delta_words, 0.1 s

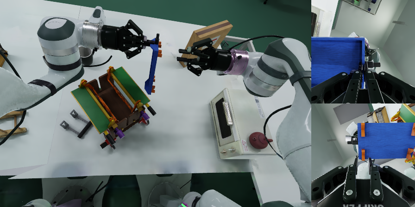R 166 396 387, -100 7 5, 4 92 -38, 26. L 60 403 429, 100 -6 -6, -3 -92 38, 6. Camera 868, 17 89 43, 98 -19 0

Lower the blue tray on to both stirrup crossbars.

R down 1 near 1 tipaway 0 open 1 L left 1 up 2 near 1 tipleft 1 close 6
